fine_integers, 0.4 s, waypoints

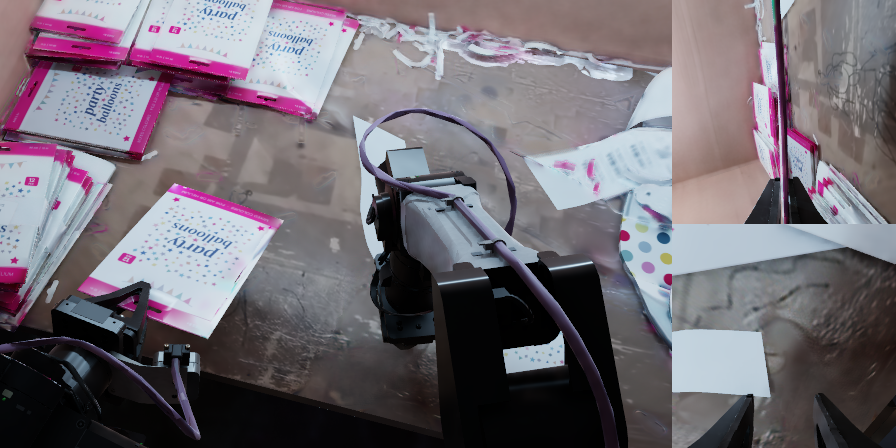R 222 -130 40, -11 0 -99, -93 -36 10, 30. L 139 127 178, 91 -9 -41, -40 7 -91, 4. Camera -78 -127 833, 46 12 -88, 25 -97 0
22179,-12967,3969,25358,-17434,-1362,2982,13855,12692,17825,-14187,16191,-10186,380

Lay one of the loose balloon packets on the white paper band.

24349,-13309,4864,25622,-17972,-152,3042,14024,13223,17584,-14332,15912,-10291,0
